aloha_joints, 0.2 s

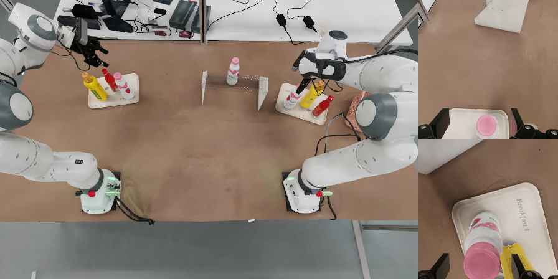R joints 7 -4 -8 -138 -1 134 -54, 480 -532 187, 0 0 -100, 81 -58 0, 75. L joints 0 -5 6 -124 -40 116 106, 543 460 320, 12 -59 -80, -98 -19 0, 75. Camera -201 -21 1158, 36 -2 -93, 0 -100 2
[0.007, -0.083, 0.107, -2.168, -0.700, 2.027, 1.845, 0.85, 0.127, -0.064, -0.148, -2.416, -0.018, 2.345, -0.941, 0.86]

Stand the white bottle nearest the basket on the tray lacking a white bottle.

[0.007, -0.083, 0.107, -2.168, -0.700, 2.027, 1.845, 0.86, 0.127, -0.106, -0.147, -2.390, -0.026, 2.281, -0.937, 0.86]
